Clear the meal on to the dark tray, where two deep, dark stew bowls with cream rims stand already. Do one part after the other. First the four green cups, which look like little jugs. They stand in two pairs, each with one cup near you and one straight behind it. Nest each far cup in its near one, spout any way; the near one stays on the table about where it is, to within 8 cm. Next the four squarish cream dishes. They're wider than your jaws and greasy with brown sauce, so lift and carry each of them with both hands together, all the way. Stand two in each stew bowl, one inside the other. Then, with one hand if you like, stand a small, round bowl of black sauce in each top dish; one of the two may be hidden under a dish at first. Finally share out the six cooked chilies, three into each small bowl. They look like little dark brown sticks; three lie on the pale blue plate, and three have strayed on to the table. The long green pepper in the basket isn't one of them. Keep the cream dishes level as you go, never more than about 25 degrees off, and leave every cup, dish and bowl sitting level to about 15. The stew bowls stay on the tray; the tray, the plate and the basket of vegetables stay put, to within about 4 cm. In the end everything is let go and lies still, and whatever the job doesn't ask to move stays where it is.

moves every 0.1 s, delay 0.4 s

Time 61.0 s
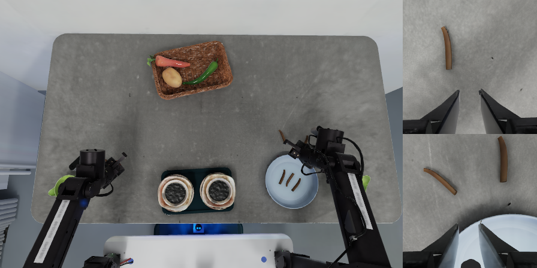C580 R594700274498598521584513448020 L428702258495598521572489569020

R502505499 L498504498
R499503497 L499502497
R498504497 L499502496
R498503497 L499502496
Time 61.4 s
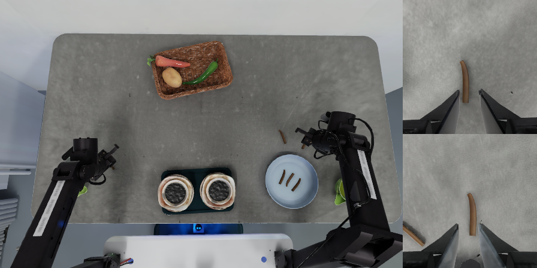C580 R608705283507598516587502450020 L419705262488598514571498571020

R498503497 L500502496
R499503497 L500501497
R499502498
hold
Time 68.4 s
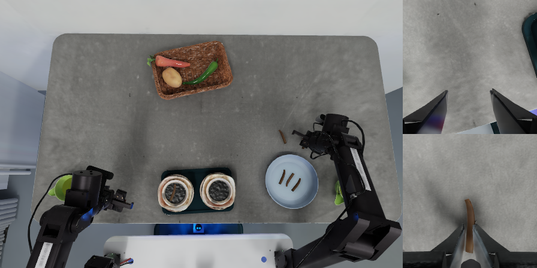C580 R609713283507599515588500453008 L437682241505598517595501470044

L501501498
L501501498
L501501498
L501501498
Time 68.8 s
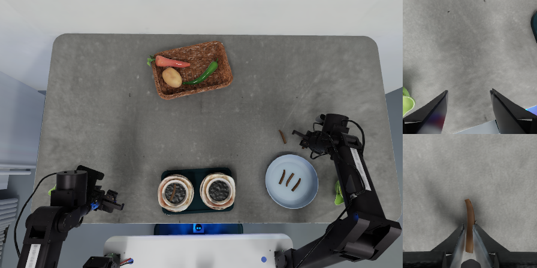C580 R609713283507599514588500453008 L433681241505598517594500467044

hold
hold
hold
R496495499
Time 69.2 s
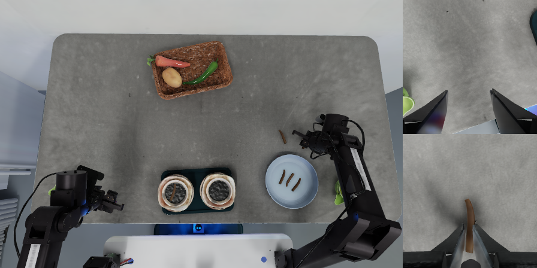C580 R609713283507599514588500453008 L433681240506598517594500467044

R493488497500499501500
R477475489500495501500
R464463484501492500500
R452459478501489500500
R446462474500487500500
R444467471499485500500
R443471471499484500500
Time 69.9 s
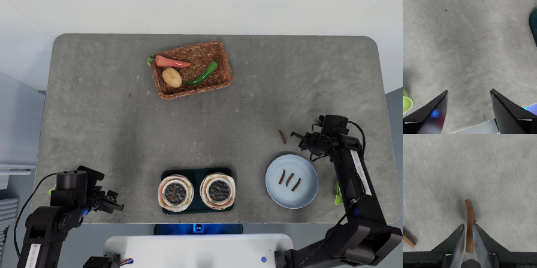C580 R605709280506599514590501456008 L433681240506598516594499466044

R442476470500482499500
R442479470500482499500
R442485470500482499500
R442489469500483499500
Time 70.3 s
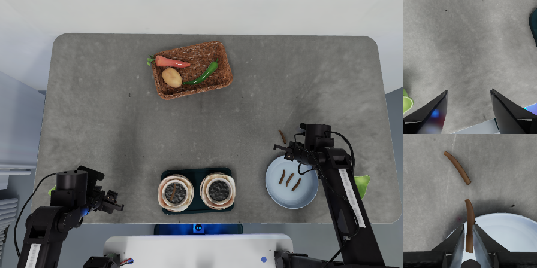C580 R584695271503599516597502474008 L433681240506598516594499466044

R442494469500483499500
R441496470501484499500
R441501470501485499500
R441504471501487500500
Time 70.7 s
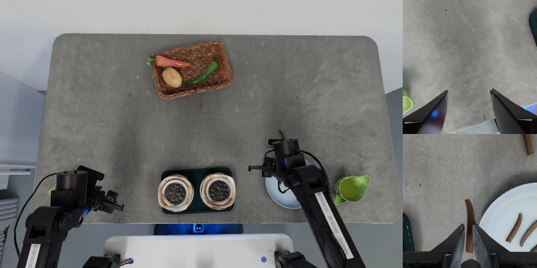C580 R561689259498599516600502500008 L433681240506598516594499466044

R446509474501489500500
R449512477502492500500
R466512485502496500500
R480511493
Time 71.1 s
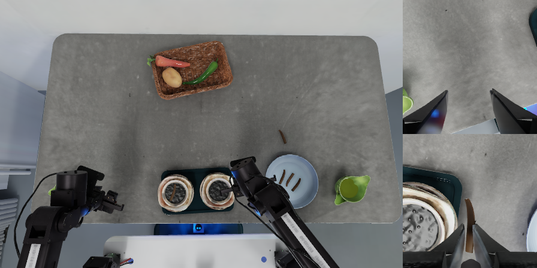C580 R538689246495599514597501524008 L433681240506598516594499466044

R493507500
R497504502
R501500502
R501499502
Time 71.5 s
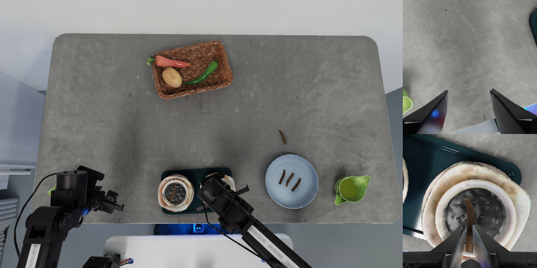C580 R521695237493599513594502535008 L433681240506598516594499466044

R501498502
R501497502
R502497502
R502497502
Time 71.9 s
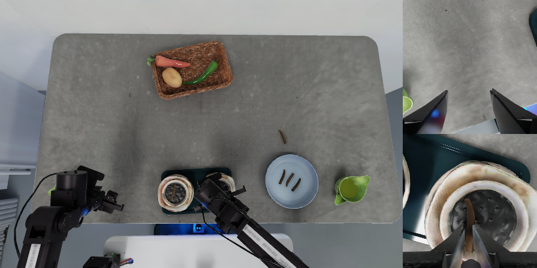C580 R520698236493599513594502534008 L433681240506598516594499466044

R501497501
R501498501
hold
hold
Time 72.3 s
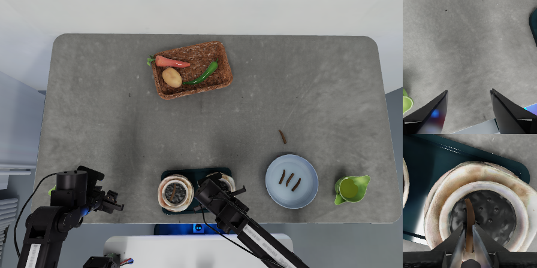C580 R520698236494599514594501534008 L433681240506598516594499466044

hold
R500499500500499500507
R500498500500499500507
R505493500500500500512
R511488501500502500508
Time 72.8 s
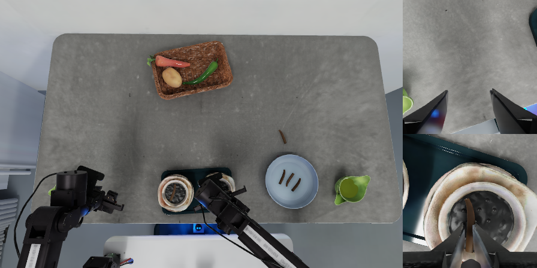C580 R520697237494599515594501533008 L433681240506598516594499466044

R532486501500508500505
R550486501500514500500
R563489501499520499500
R565493501499524499500
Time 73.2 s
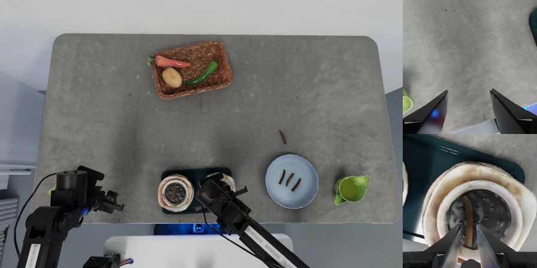C580 R521696237494599515595501532018 L433681240506598516594499466044

R566497500499527500500
R565499500499529500500
R563505500499529500500
R562509500499529500500
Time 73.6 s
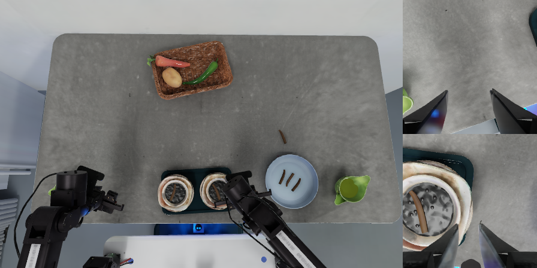C580 R540690239497599517599501513020 L433681240506598516594499466044

R562515501500528501500
R561519503501527501500
R557524504501522501500
R553526505501518501500
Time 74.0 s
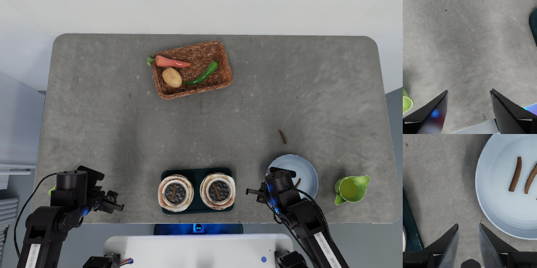C580 R565690240504599516597500475020 L433681240506598516594499466044

R536522504501510501500
R522517504502504501500
R508509504
R502504503
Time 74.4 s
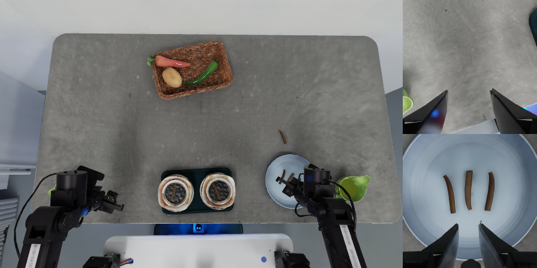C580 R589698241509599513582500442020 L433681240506598516594499466044

R498501502
R498501501
R498501501
hold
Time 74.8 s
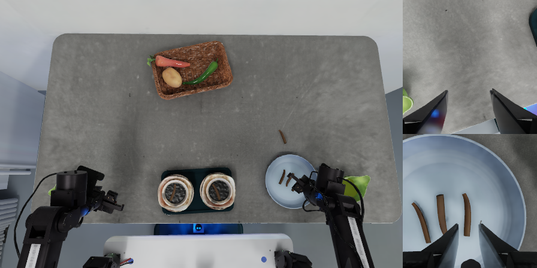C580 R597704242510599513577500436020 L433681240506598516594499466044

hold
hold
R500514500
R501528501500501500500
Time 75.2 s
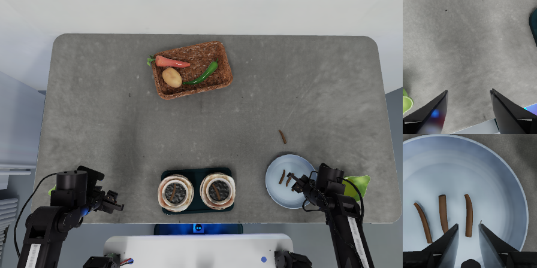C580 R597704242509599514577501437020 L433681240506598516594499466044

R501525502
R502515504
R501505504
R501501501
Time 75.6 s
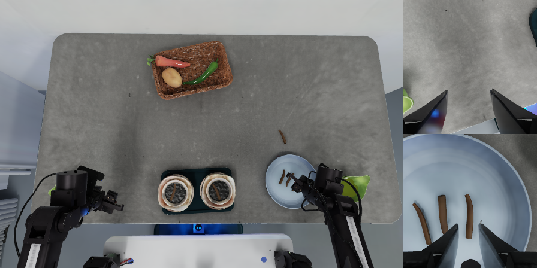C580 R597707242509599513578501437020 L433681240506598516594499466044

R501500501500501500487
R501500501500501500487
R500500501500501500492
hold
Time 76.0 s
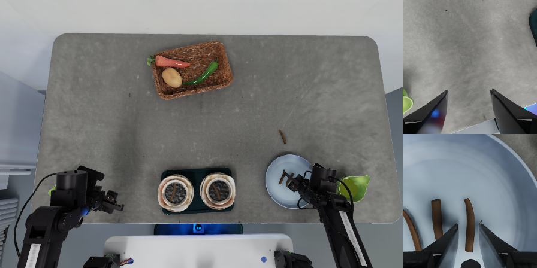C580 R597712242509599513578501437020 L433681240506598516594499466044

hold
hold
R496492500500499500500
R492485500
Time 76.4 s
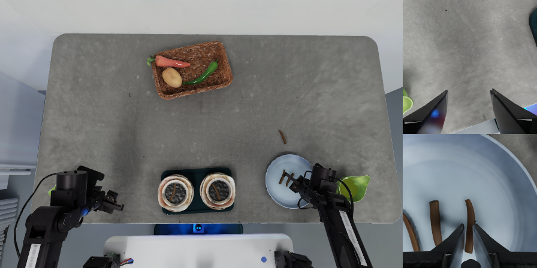C580 R597712242510599513577501437009 L433681240506598516594499466044

R476471499500492500500
R462462497500486500500
R450460495499479499500
R446464493498476499500
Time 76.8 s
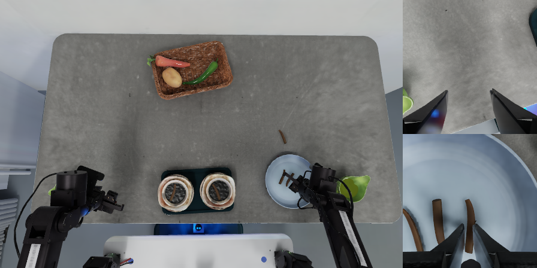C580 R596711243509599513578501437009 L433681240506598516594499466044

R443471492498474499500
R443476493499473498500
R441484494499472498500
R440488496499471498500
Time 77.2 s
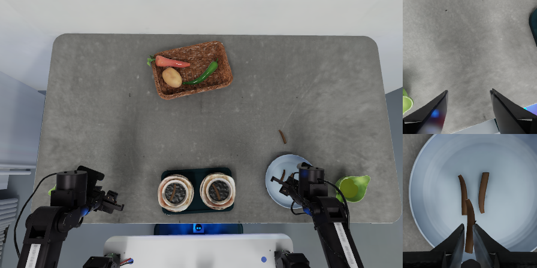C580 R583699243506598517588503452009 L433681240506598516594499466044

R438495497500472498500
R437500498500473498500
R438506499501477499500
R440509500502480499500
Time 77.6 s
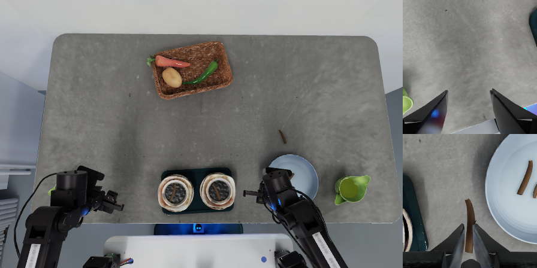C580 R556689240499599516600503491009 L433681240506598516594499466044

R459512501502487500500
R476512502502493500500
R492509503
R498507502
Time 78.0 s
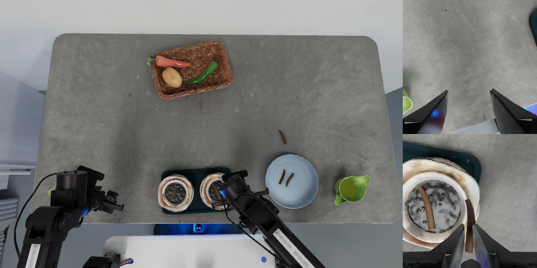C580 R532691238495599514597502525009 L433681240506598516594499466044

R501504502
R501503502
R502502502
R502501501
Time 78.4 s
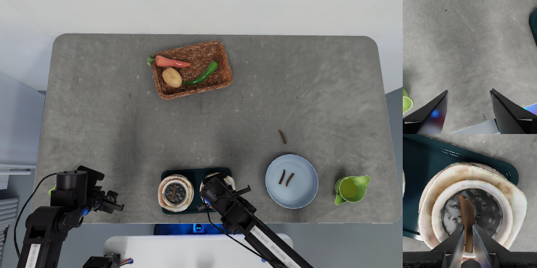C580 R522695237492599514594502533009 L433681240506598516594499466044

R502500501
R502500501
R502500501
R502500501
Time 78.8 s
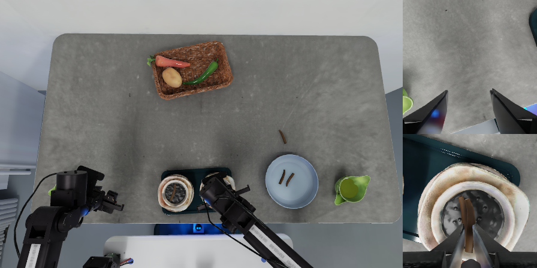C580 R522696237492599514594503533009 L433681240506598516594499466044

hold
hold
hold
hold
R501499500500500499507
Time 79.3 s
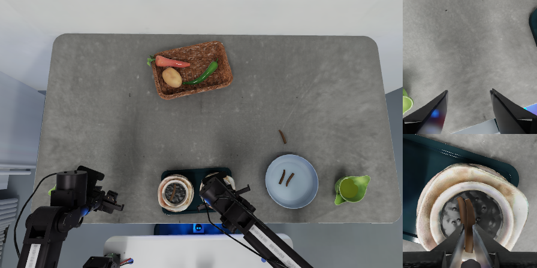C580 R522696238493599515594502533009 L433681240506598516594499466044

R501498500500500500507
R505494504500500500511
R509489508500500500508
R526487520500501500505
R540488529
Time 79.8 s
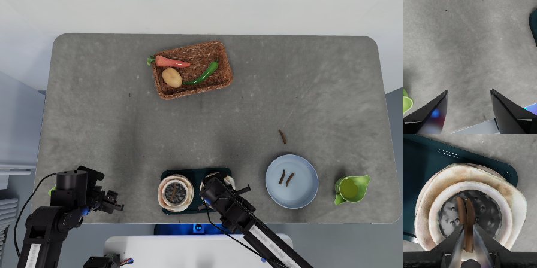C580 R523696238494599515594501534011 L433681240506598516594499466044

R552491537
R553494538499499501500
R554497540499500501500
R553500540
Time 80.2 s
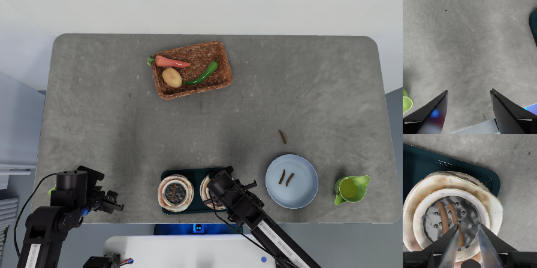C580 R530693243495599515595500532020 L433681240506598516594499466044

R553505540500500501500
R552509539
R551515540500500501500
R550519541
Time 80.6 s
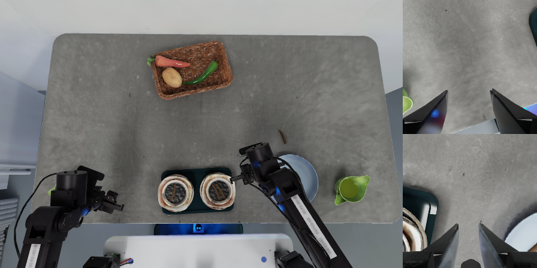C580 R551691260496599515596500528020 L433681240506598516594499466044

R546523539501499502500
R542525536
R527521526501499502500
R515517517
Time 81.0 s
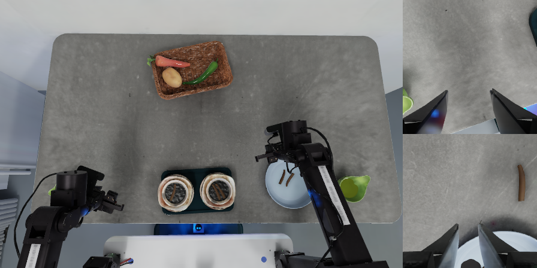C580 R572695276497599515597499525020 L433681240506598516594499466044

R503508509
R498503505
R497500503
R496499503
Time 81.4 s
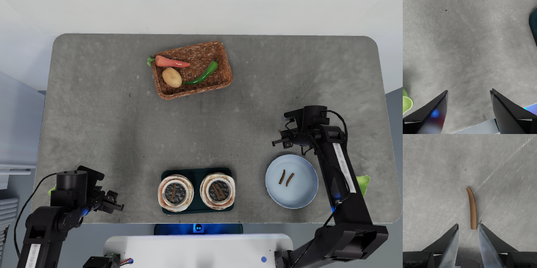C580 R587704287497599514597499524020 L433681240506598516594499466044

R496499503
R496500502
R497501501
R498501501
hold
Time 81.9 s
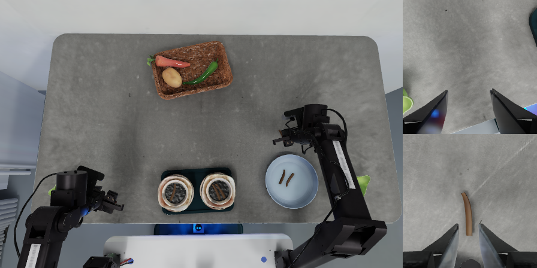C580 R588705288497599515597500525020 L433681240506598516594499466044

hold
hold
R501513501500495500500
R503527502500491500500
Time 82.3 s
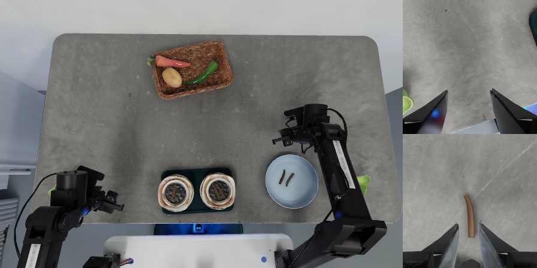C580 R587705289495599515597501525020 L433681240506598516594499466044

R503527500500492500500
R502518500500496500500
R501506502
R500502501
R500502500500500500487
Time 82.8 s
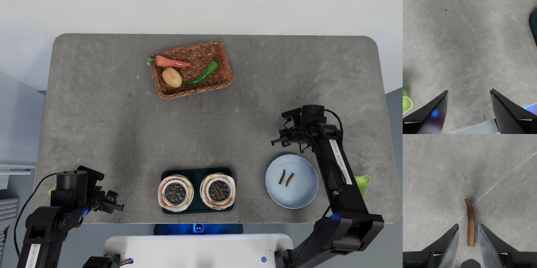C580 R587711289494599514595501531020 L433681240506598516594499466044

R500501500500500500487
R500501499500500500493
R500502498
R500502498
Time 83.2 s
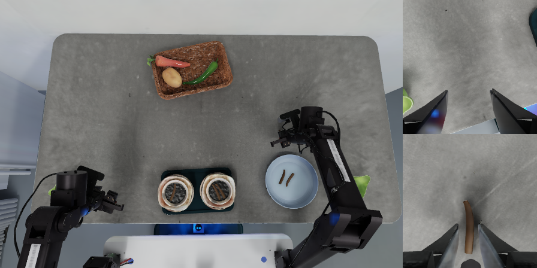C580 R587713289494599515594501533020 L433681240506598516594499467044

R500501498
hold
R500502498
R500501498
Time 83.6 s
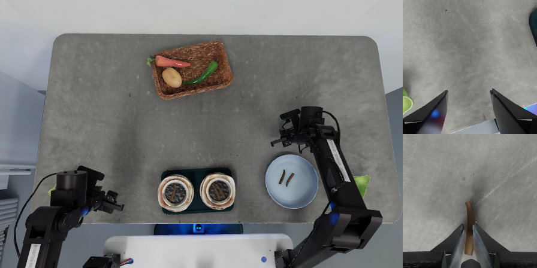C580 R587713290494599515594501533009 L433681240506598516594499467044

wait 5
R497493497
R494485495
R480470486
R468457480
R457454472
R452458467
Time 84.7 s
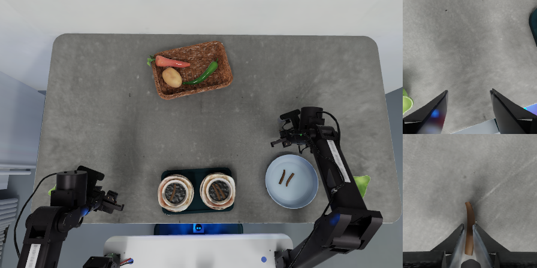C580 R587713288493599514594501533009 L433681240506598516594499467044

R450466463
R449470462
R447479461501503500500
R446484460502503500500
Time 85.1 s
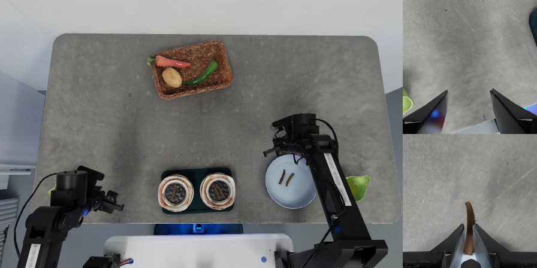C580 R574699278493599514593502536009 L433681240506598516594499467044

R445492460502503500500
R444496461503503499500
R447503464503504500500
R450506468503504500500
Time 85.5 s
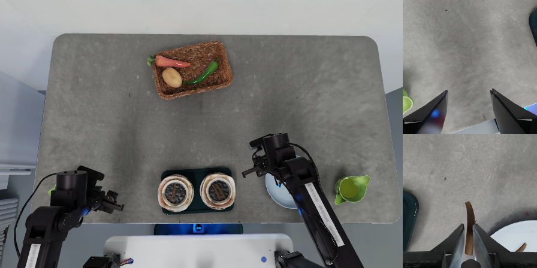C580 R556691263493599513593502536009 L433681240506598516594499467044

R465508481504505501500
R478509492504504501500
R492506502504504500500
R496503505504502500500
